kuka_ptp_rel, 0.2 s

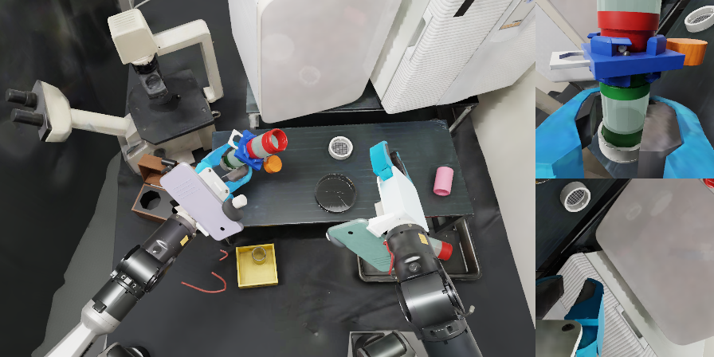R joints 24 51 -62 -29 50 30, 346 -277 329, 90 -5 -43, 33 73 60, 28. L joints -36 76 -58 11 8 160, 408 3 232, 77 -56 -30, -62 -57 -54, 33. Camera 57 -44 910, 40 -2 -92, -5 -100 0

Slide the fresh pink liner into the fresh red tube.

R: PTP_REL {A1 -6.18, A2 0.41, A3 -1.12, A4 5.67, A5 1.98, A6 -10.13}
L: PTP_REL {A1 0.33, A2 -2.87, A3 -2.60, A4 0.87, A5 9.21, A6 -2.66}
L: GRIP(0.0)
